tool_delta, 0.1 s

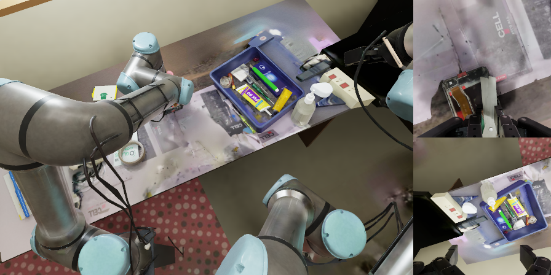R 368 524 424, -3 88 48, -100 2 -9, 87. L -195 937 579, 0 100 -1, -100 0 -5, 21. Camera 957, -2 92 39, 100 2 0

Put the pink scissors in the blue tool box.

L499499483500500500479
